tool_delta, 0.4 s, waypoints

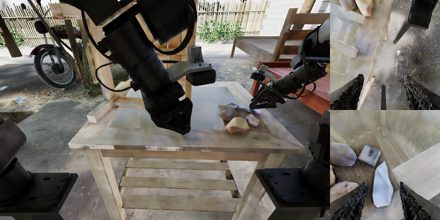R 329 269 480, -54 77 33, 55 2 83, 55. L 26 177 253, 47 88 12, 24 0 -97, 69. Camera 304, -1 52 85, 100 1 0

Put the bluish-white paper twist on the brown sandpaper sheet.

R517490432499501495501 L500500500500500500501
